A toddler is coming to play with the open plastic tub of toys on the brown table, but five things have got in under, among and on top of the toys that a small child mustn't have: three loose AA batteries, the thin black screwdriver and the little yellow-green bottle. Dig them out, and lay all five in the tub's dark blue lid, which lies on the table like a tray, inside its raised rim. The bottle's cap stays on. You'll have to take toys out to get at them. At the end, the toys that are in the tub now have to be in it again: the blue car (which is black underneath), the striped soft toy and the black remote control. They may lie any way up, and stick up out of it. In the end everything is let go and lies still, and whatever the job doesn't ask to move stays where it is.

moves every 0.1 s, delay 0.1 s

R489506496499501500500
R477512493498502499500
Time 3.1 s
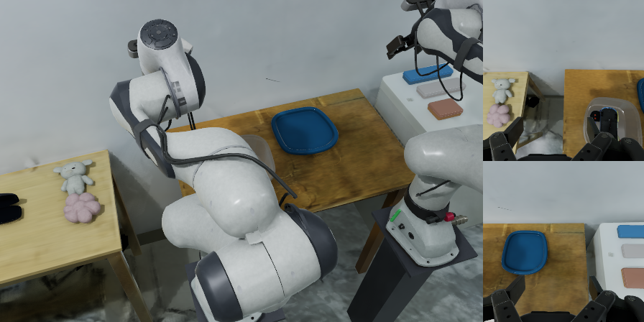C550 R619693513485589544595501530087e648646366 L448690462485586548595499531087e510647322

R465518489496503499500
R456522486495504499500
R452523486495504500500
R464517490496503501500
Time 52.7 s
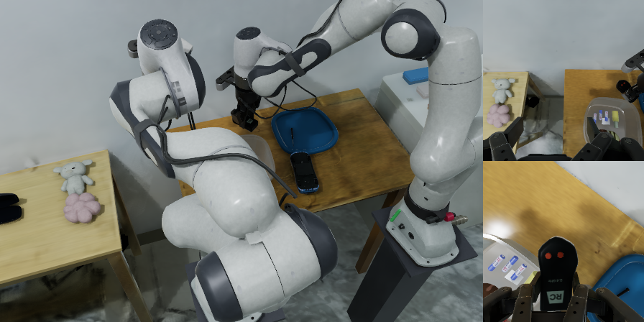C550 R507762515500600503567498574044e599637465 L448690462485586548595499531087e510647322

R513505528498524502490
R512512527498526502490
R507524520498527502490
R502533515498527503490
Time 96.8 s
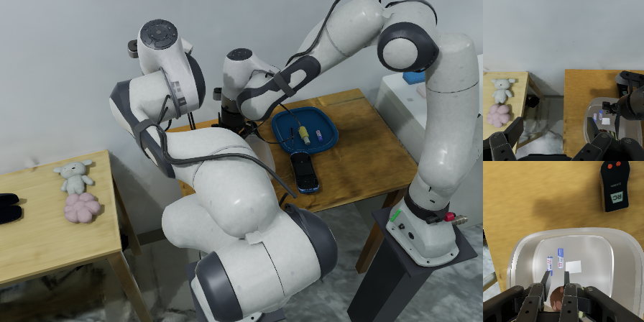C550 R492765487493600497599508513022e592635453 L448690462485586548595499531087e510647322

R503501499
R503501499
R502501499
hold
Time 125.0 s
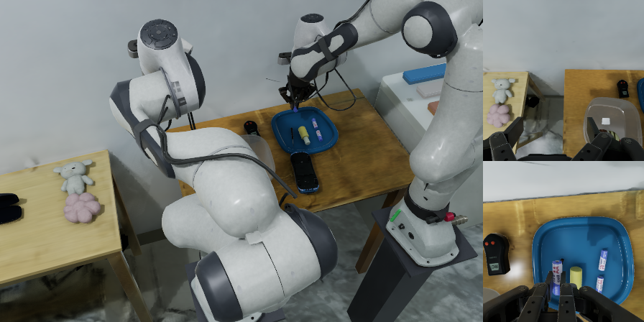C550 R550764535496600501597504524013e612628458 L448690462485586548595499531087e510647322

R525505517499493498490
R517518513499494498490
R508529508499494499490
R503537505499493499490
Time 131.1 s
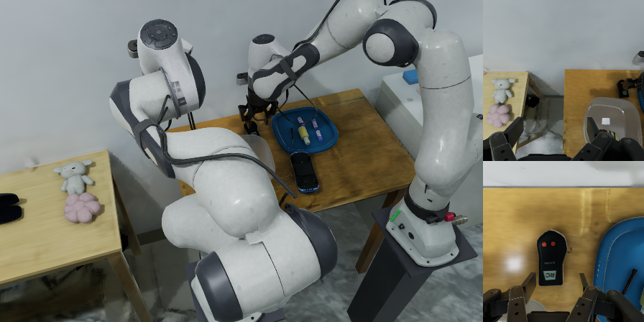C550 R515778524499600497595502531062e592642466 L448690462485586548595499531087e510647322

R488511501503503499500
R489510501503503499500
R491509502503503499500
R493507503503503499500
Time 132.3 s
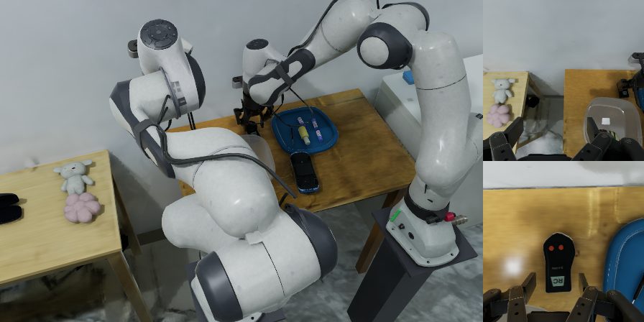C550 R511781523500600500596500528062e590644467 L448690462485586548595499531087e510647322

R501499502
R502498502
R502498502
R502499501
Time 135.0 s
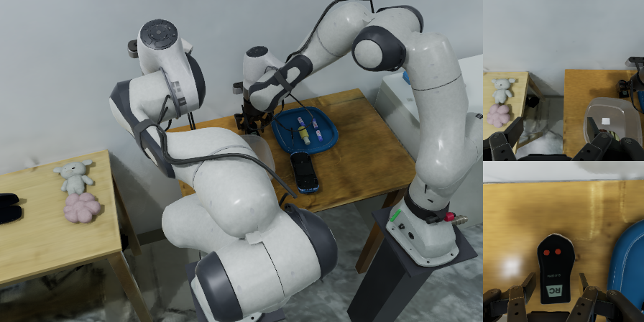C550 R512788523500600500596500528062e588648468 L448690462485586548595499531087e510647322

R497509502
R496507502
R496506502
R496506502
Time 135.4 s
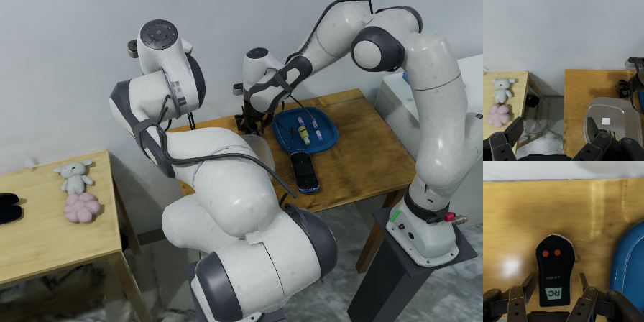C550 R512789523500600500596500528062e587648469 L448690462485586548595499531087e510647322

R497505502
R497503502
R498501502
R499499501500501500460
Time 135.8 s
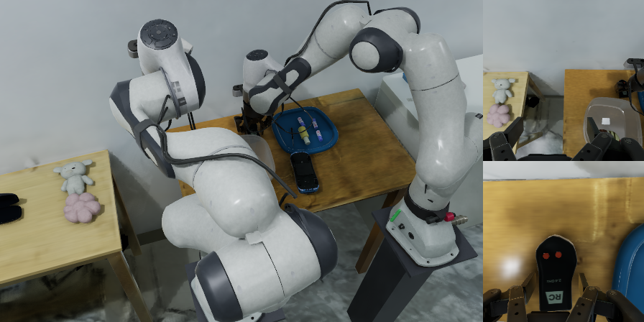C550 R512791524500600500596500528062e587649469 L448690462485586548595499531087e510647322

R500499500500501500460
R500499500500501500460
R501499499500500500460
R501500499499500500460
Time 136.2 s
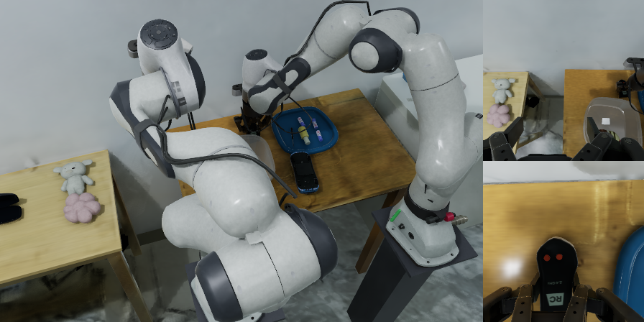C550 R511790524500600500596500528044e587649469 L448690462485586548595499531087e510647322

R501499499499500500460
R501499499499500500460
hold
hold
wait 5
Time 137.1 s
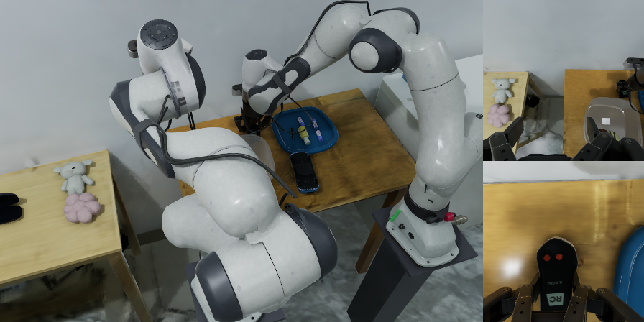C550 R512791524500600500596500528044e587649469 L448690462485586548595499531087e510647322

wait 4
R499499498
R499485498
R499470498
R499454499500492500490
R500441499501485500490
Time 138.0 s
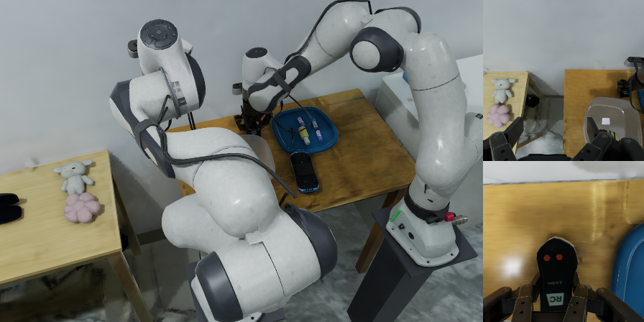C550 R511784524500600499595500530044e589646468 L448690462485586548595499531087e510647322

R500438497501478501490
R501440495501474501490
R500451487501472500490
R499461480501471500490
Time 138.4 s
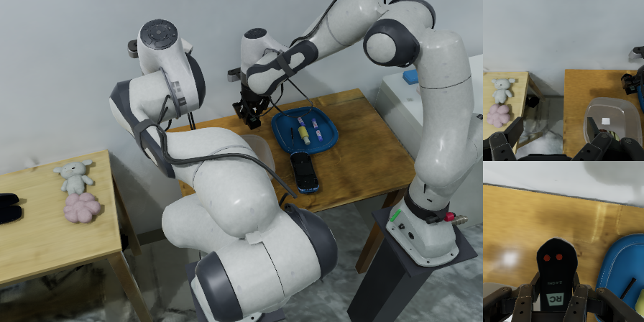C550 R509767523499600499585501553044e594640464 L448690462485586548595499531087e510647322

R495475469501471500490
R493484461501471500490
R492493456502472499490
R492497455502472499490
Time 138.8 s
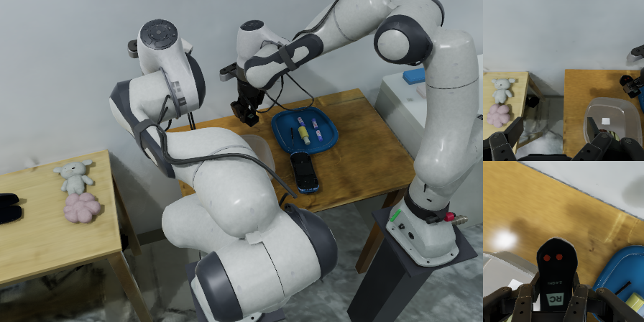C550 R505761513498600497570503572044e596636461 L448690462485586548595499531087e510647322

R496499465503478499490
R495499466504478499490
R494499465504477499490
R495498471504480500490
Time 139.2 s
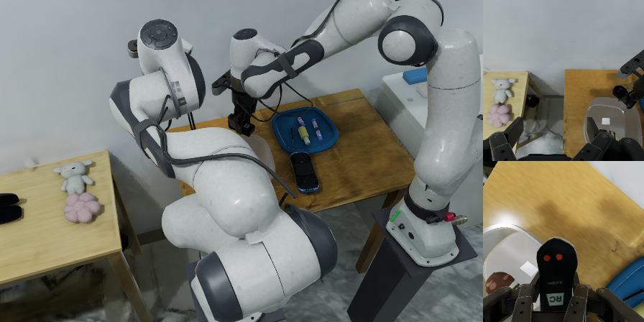C550 R501762501500600496552503585044e595635458 L448690462485586548595499531087e510647322

R493498467504479500490
R492499465504477500490
R494499472504481500490
R493505472504479501490
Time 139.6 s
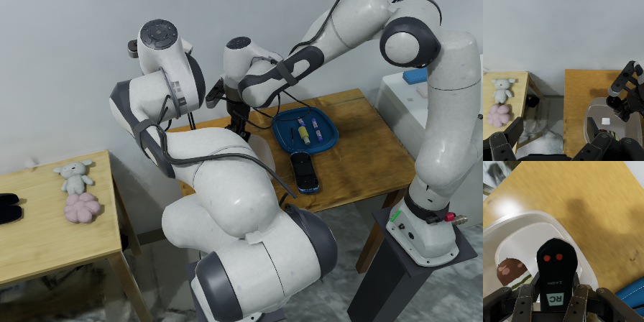C550 R497762489500600496532504595044e594635456 L448690462485586548595499531087e510647322

R493510474504476501490
R494522479504472501490
R493532482504471501490
R494544490503471502490
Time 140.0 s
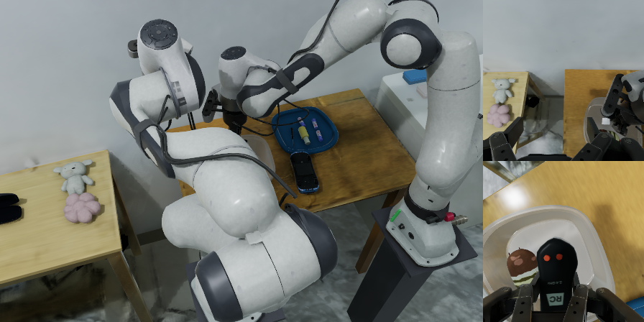C550 R496765483501600497511502599044e592636456 L448690462485586548595499531087e510647322

R494550496502473502490
R495545501502478502490
R496539503502485501490
R496532505502491501490
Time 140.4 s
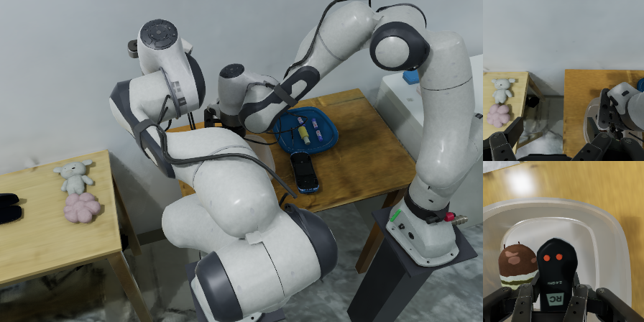C550 R496777480501600497489503599044e589640459 L448690462485586548595499531087e510647322

R496525507502494502490
R494521508503495502490
R494519507503496502490
R494517507503496502490
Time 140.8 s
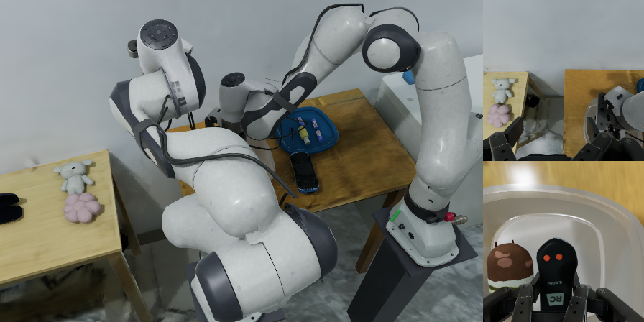C550 R496783481501600497486503599044e586643461 L448690462485586548595499531087e510647322

R494516506503497502490
R494515506503497501490
R494515505503497501490
R493514505503497501490
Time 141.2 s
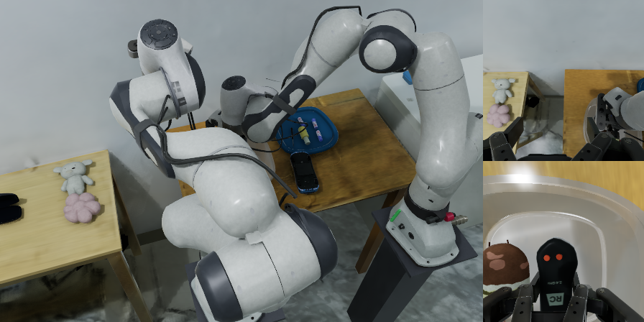C550 R497787481502600497485504599044e585645462 L448690462485586548595499531087e510647322

R493512505503497502490
R493509505503497502490
R493507505503497502490
R494506505503497501490
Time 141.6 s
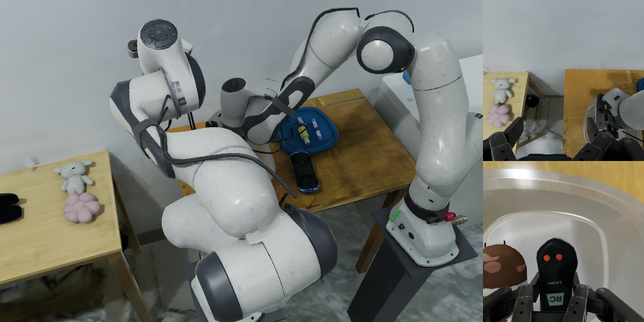C550 R497788481501600496485504599044e585646463 L448690462485586548595499531087e510647322

R494505504503497501490
R494505504503497501490
R494505503503498501516
R496504502502499501516
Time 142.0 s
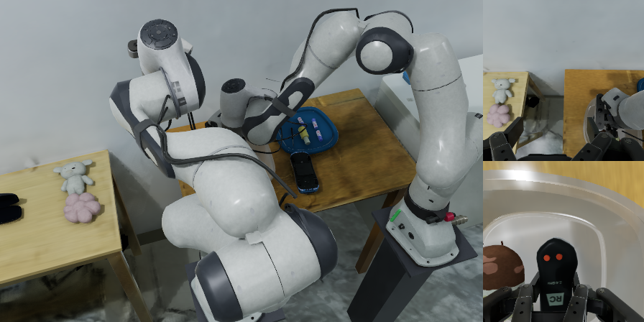C550 R496788482501600498483502599044e584646463 L448690462485586548595499531087e510647322

R498503501501499500516
R499501501500500500512
hold
hold
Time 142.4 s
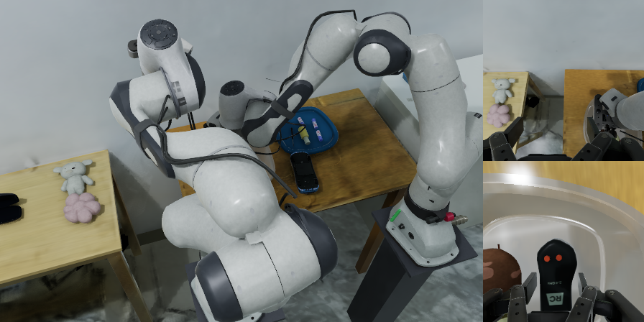C550 R494789482500600499482501598060e583647462 L448690462485586548595499531087e510647322

hold
R502500499
R502500499
R502500499
R502500499
R502500499
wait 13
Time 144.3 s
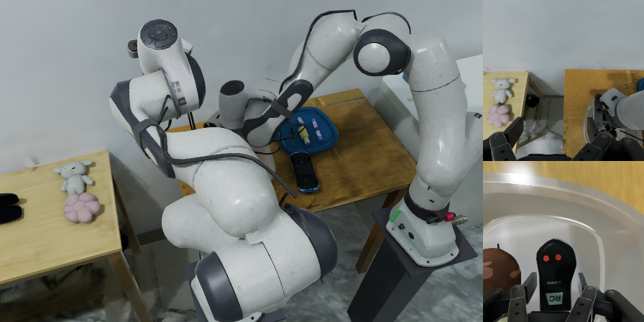C550 R495789482500600499482501598060e584647462 L448690462485586548595499531087e510647322

R502485498
R503471497
R503455497501507500500
R504443497501514500500
R508440496501521500500
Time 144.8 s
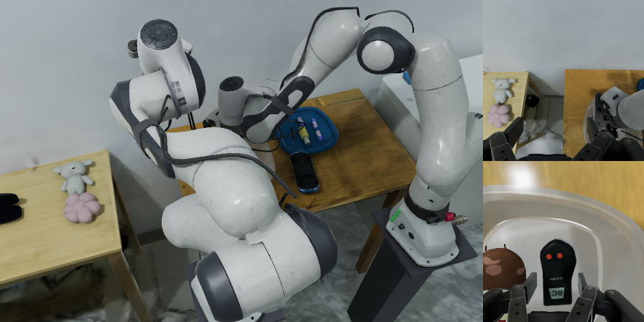C550 R494782482500600499487501599060e586643461 L448690462485586548595499531087e510647322

R512442495501526500500
R520451495501528500500
R525460495500529500500
R534471494500529500500
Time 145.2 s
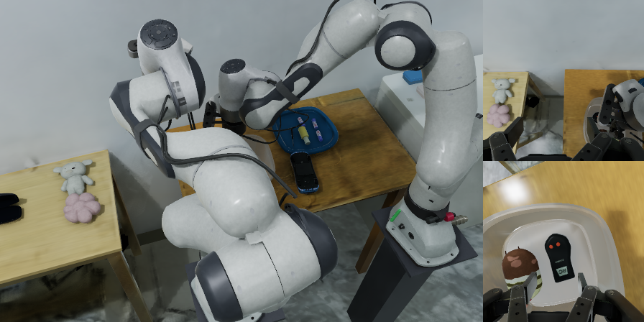C550 R496767481500600499512501599060e593635455 L448690462485586548595499531087e510647322

R541478495500529500500
R549485496501529500528
R553489497501529501528
R540491498502521502527
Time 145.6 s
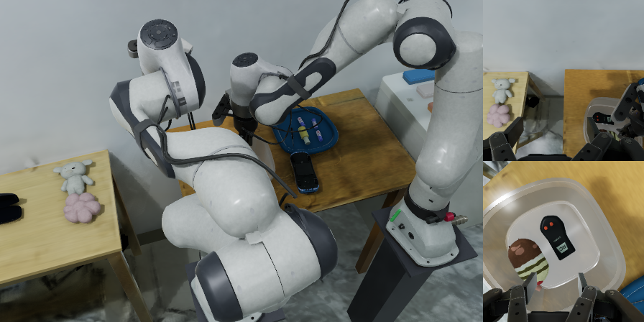C550 R508764479502600498540501592072e600629449 L448690462485586548595499531087e510647322

R540492498502521502515
R541492497502523503500
R531492498501519503500
R536491499502521503500
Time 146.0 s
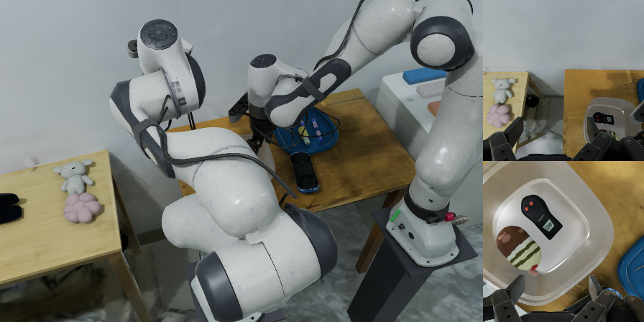C550 R520764478502600498557500582087e606625444 L448690462485586548595499531087e510647322

R539490499502523503500
R531491500502519503500
R535491499502520503500
R538490499502523503500
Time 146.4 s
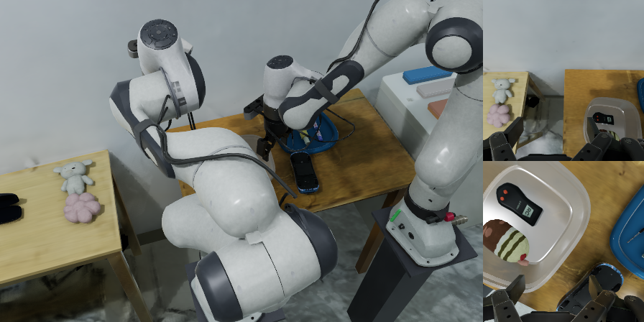C550 R530764477503600498571499570087e612622438 L448690462485586548595499531087e510647322

R530491500502519503500
R535491500503520503500
R538491499503523503500
R529491500502519504500
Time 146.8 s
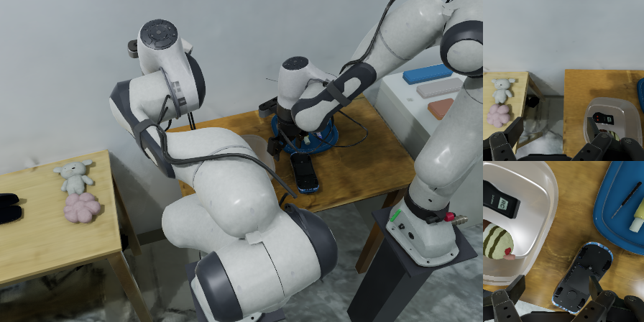C550 R542764476503600498585498552087e618620433 L448690462485586548595499531087e510647322

R529495500502521504500
R528500501503523504500
R525510501503527503500
R521516501502527503500
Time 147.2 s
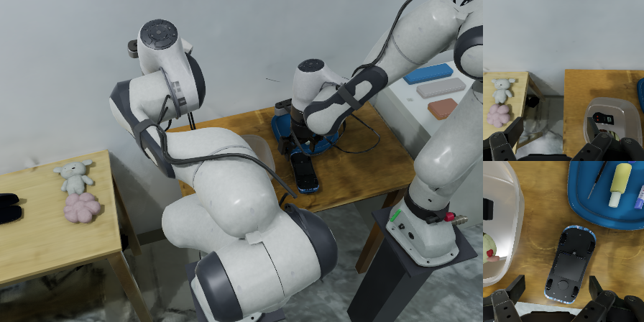C550 R551767475503600499595498532087e621619429 L448690462485586548595499531087e510647322

R513513501502521503500
R504513502501514503500
R497513503501510503500
R494514503501507503500
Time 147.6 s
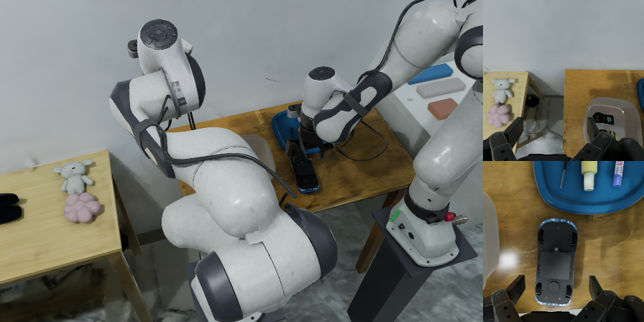C550 R555771475502600500598498519087e621619430 L448690462485586548595499531087e510647322

R493515503501505503500
R493514503501504502500
R493512503501503502500
R493511504501503502500
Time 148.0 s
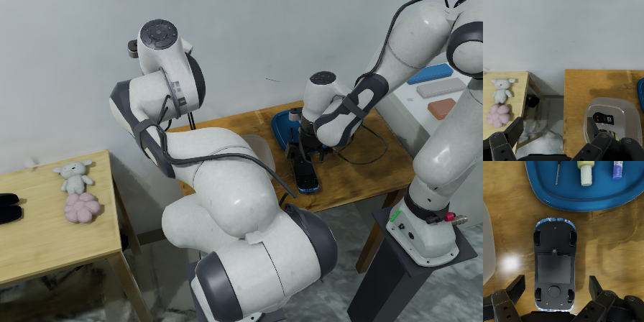C550 R555775474501600499599499514087e618620434 L448690462485586548595499531087e510647322

R493510504501503502500
R494509504501503501500
R494506504
R493503505
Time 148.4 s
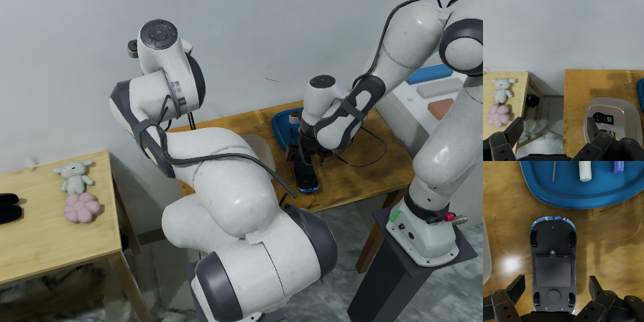C550 R556778474501600498599499512087e617620436 L448690462485586548595499531087e510647322

R492501506
R491499506502500502500
R491499506502500502500
R491499506
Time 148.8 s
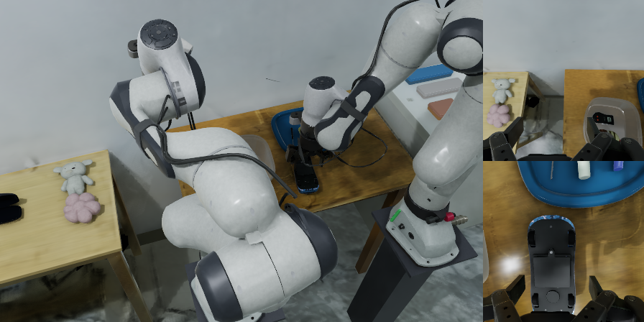C550 R555778474501600499599499512087e616620436 L448690462485586548595499531087e510647322

R493499505
R495500504
R496500503
R498501502
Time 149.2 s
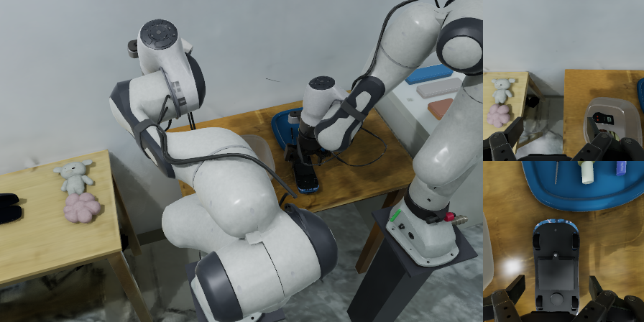C550 R554778475500600500599500512087e616621437 L448690462485586548595499531087e510647322

hold
hold
hold
hold
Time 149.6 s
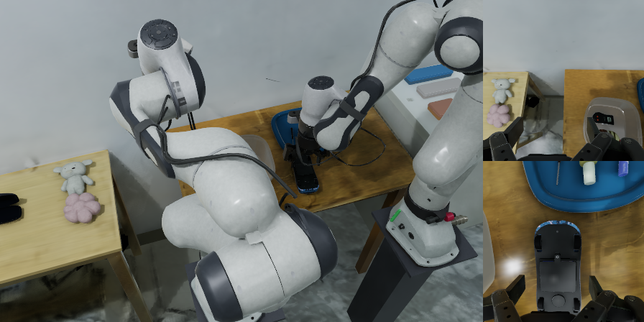C550 R554778475500600500599500512087e615621437 L448690462485586548595499531087e510647322

hold
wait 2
R497508500
R495516502
R495517501
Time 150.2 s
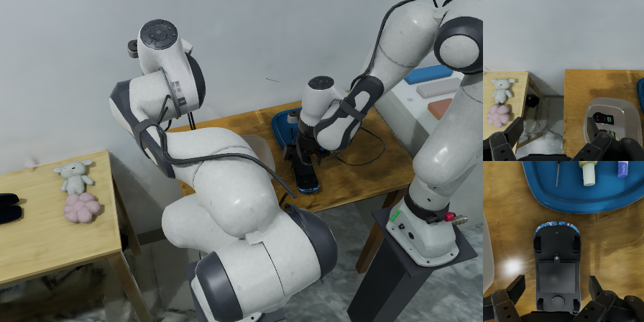C550 R553779476500600501599500512087e614621439 L448690462485586548595499531087e510647322

R496521500
R497521499
R498519499
R498515498
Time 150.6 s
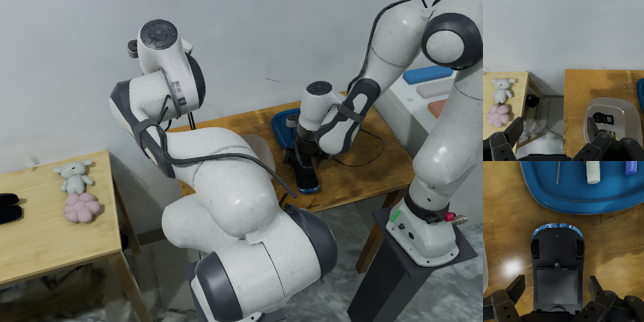C550 R553785476500600501599500512087e611623444 L448690462485586548595499531087e510647322

R499512497
R499510497
R500509497
R501509497
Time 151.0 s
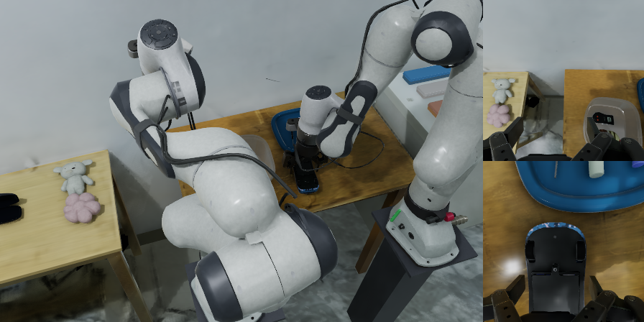C550 R553788476500600500599500512087e608625448 L448690462485586548595499531087e510647322

R501509497
R500506497
R500504497
R499501498
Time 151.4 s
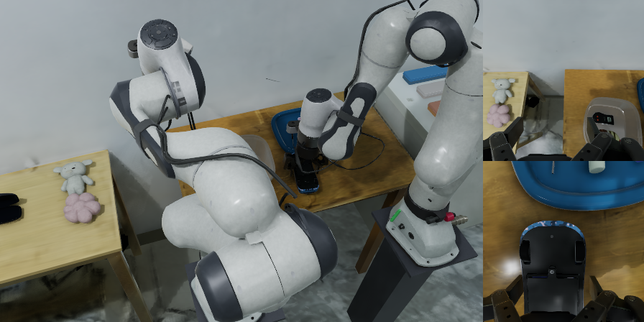C550 R554790476500600500599500512087e607626449 L448690462485586548595499531087e510647322

R498500499
R498499499
R499500499
R499500498
hold
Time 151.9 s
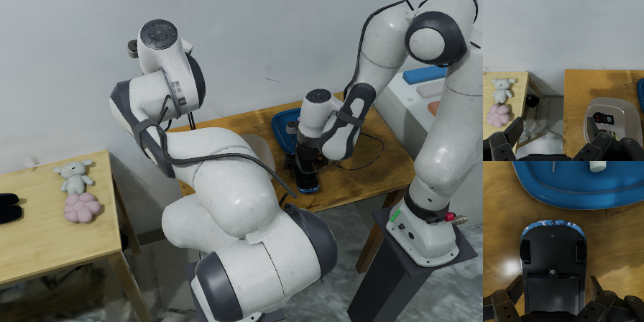C550 R554790475500600500599500512087e606626449 L448690462485586548595499531087e510647322

R500500499500501500460
R500500500500501500460
R501500500500501500460
R501500500500500500460
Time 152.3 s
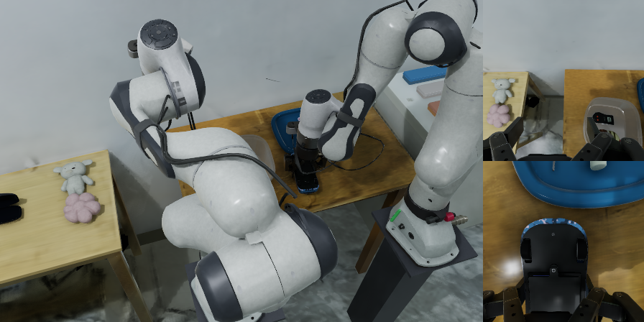C550 R554790475500600500599500511071e606626449 L448690462485586548595499531087e510647322

R501500500500500500460
R501500500500500500460
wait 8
R500486500
R500472500
R500450500
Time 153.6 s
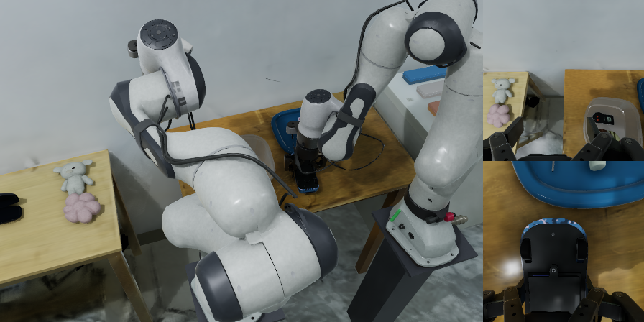C550 R553789475500600499600500510071e609624445 L448690462485586548595499531087e510647322

R501430501
R494417502500497500490
R487412502500497500490
R474431500500497501490
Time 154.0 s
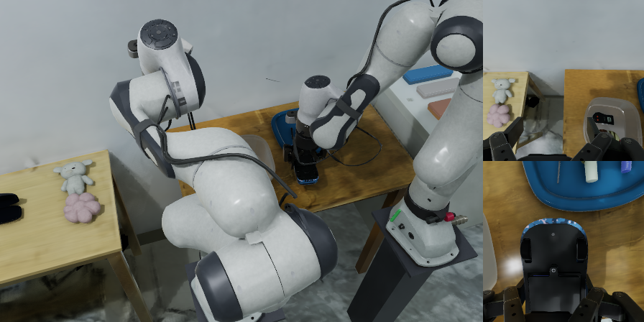C550 R551773476501600498600499510071e616621436 L448690462485586548595499531087e510647322

R462453498499497501490
R453474495498497501490
R462489494496498500490
R458496494496499499490
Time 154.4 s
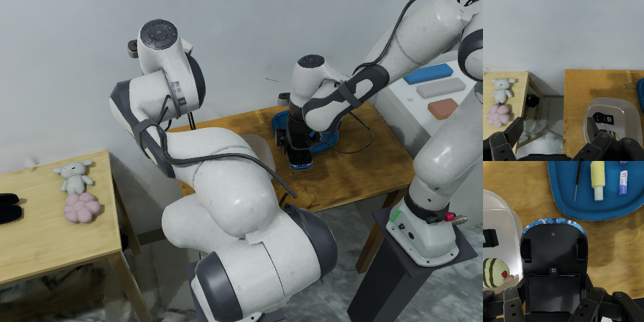C550 R541760476499600500599501513071e620619430 L448690462485586548595499531087e510647322

R455500496496500499490
R448500497496500499490
R456500497497500499490
R454499497497499499490
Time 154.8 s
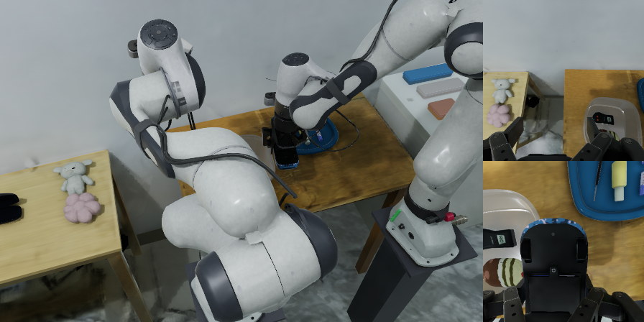C550 R531760476499600498599501512071e615621435 L448690462485586548595499531087e510647322

R453498497497499498490
R448497497497499498490
R456496497497499498490
R454498497
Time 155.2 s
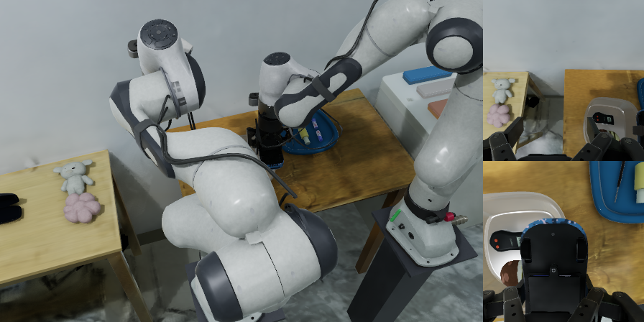C550 R518761476500600497599501513071e608624442 L448690462485586548595499531087e510647322

R452499498
R447500498
R457499497
R461510497497500499490
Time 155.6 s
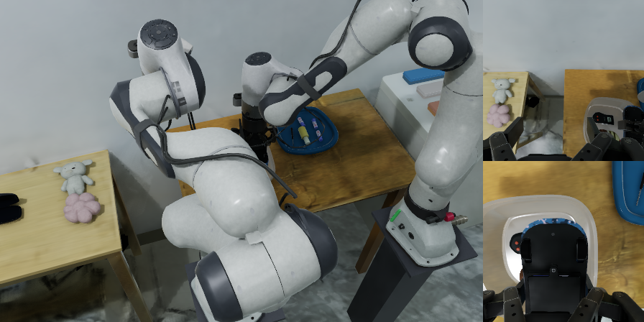C550 R507762476500600496599501513071e602628447 L448690462485586548595499531087e510647322

R466521497497499499490
R468528498497499499490
R473523498
R479522498
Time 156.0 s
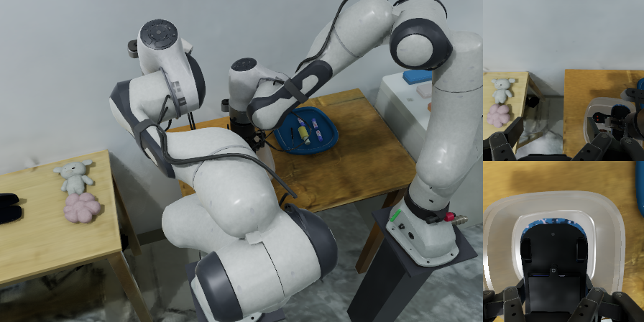C550 R500769475501600494599500514071e595633452 L448690462485586548595499531087e510647322

R486519499
R491516499
R493513499
R493509499
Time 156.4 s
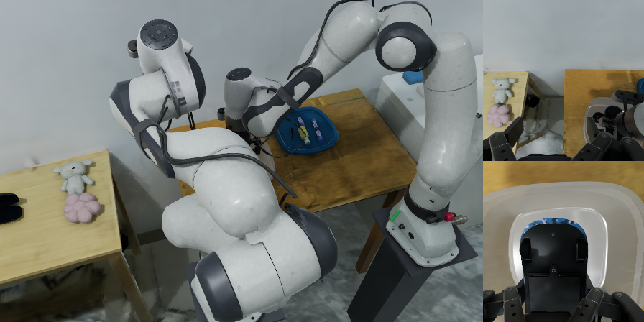C550 R499777475501600493599500515071e590637455 L448690462485586548595499531087e510647322

R494507499
R494505499
R494504498
R494504498
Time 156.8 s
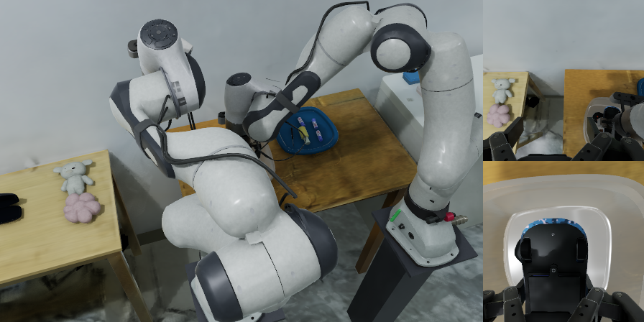C550 R499780475501600493599500515071e589639456 L448690462485586548595499531087e510647322

R494504498
R494502499
R494499499
R494497499
